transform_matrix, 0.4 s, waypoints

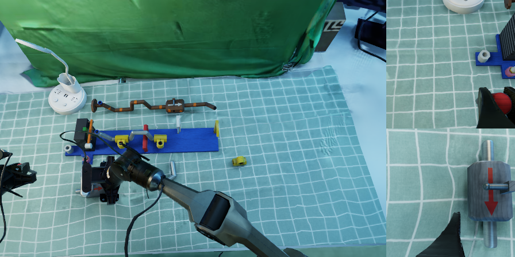R 260 234 51, -4 49 -87, 99 10 2, 71. L 284 422 192, 65 0 -76, 0 -100 0, 18. Camera 48 -27 902, 43 -3 -90, -3 -100 2
right matrix: -0.097 0.995 -0.037 0.260 0.866 0.102 0.490 0.234 0.491 0.016 -0.871 0.051; gripper: 0.071
left matrix: 0.762 0.000 0.647 0.284 -0.003 -1.000 0.003 0.422 0.647 -0.004 -0.762 0.192; gripper: 0.018

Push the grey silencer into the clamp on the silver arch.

right matrix: -0.082 0.996 -0.040 0.264 0.862 0.091 0.499 0.249 0.501 0.007 -0.865 0.021; gripper: 0.072
left matrix: 0.763 -0.002 0.646 0.284 -0.004 -1.000 0.002 0.422 0.646 -0.004 -0.763 0.192; gripper: 0.002
